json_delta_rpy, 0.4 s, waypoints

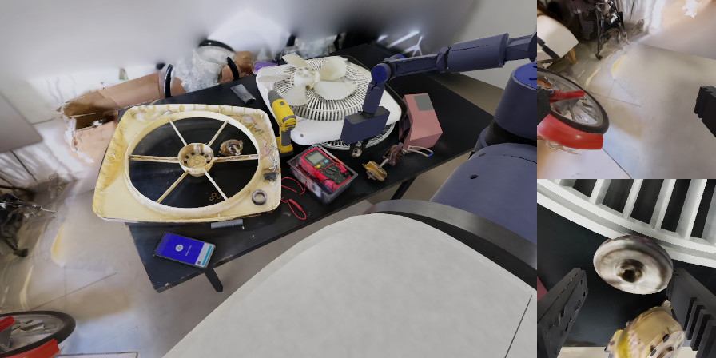R 276 -728 62, -7 4 -100, -34 -94 -2, 44. L 592 417 54, 83 -2 -56, 0 -100 3, 82. Base. Head -43 53. Camera 23 -54 739, 44 -41 -80, -68 -73 -1

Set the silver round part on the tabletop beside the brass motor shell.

{"right": {"position": {"x": -13.2, "y": 13.0, "z": 0.8}, "rotation": {"roll": -1.5, "pitch": -1.6, "yaw": 2.2}, "grip": 0.99}, "left": {"position": {"x": 0.2, "y": -0.2, "z": 0.2}, "rotation": {"roll": 0.0, "pitch": 0.0, "yaw": 0.1}}, "base": {"forward": 0.0, "left": 0.0, "turn_left": 0.1}}
